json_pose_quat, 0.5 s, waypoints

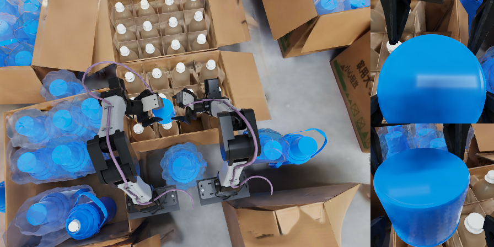R 354 -10 532, 19 91 -36, 98 -21 -2, 89. L 353 62 551, 1 -70 -72, -100 -4 2, 85. Camera 83 -5 1397, 22 -4 -97, -18 -98 0
{"right": {"position": [0.354, -0.010, 0.532], "rotation": [0.363, -0.645, -0.514, -0.435], "gripper": 0.089}, "left": {"position": [0.353, 0.062, 0.551], "rotation": [0.268, 0.672, -0.637, 0.265], "gripper": 0.085}}

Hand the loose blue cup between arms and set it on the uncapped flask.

{"right": {"position": [0.305, -0.060, 0.562], "rotation": [0.293, -0.714, -0.460, -0.439], "gripper": 0.090}, "left": {"position": [0.341, 0.165, 0.576], "rotation": [0.200, 0.793, -0.478, 0.320], "gripper": 0.044}}
